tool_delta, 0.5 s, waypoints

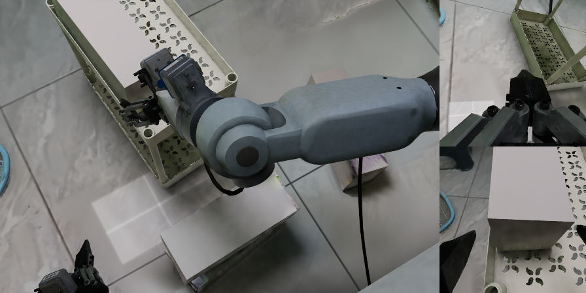R -120 809 401, -47 67 58, 78 1 62, 97. L -235 967 164, -9 47 88, 88 -38 29, 0. Camera 1185, 0 94 34, 100 0 0

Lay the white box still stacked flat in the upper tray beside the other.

R418505444551532478504
